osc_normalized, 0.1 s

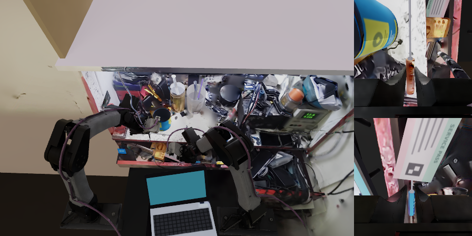R 287 -70 27, 3 46 -89, 100 -4 1, 15. L 370 140 184, 13 -51 -85, -97 10 -21, 16. Camera -97 -42 1051, 54 3 -84, 3 -100 -1

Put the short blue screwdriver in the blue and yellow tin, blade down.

[-0.002, 0.000, -0.014, 0.000, 0.000, 0.000, 0.68, 0.000, 0.000, 0.000, 0.000, 0.000, 0.000, 1.00]
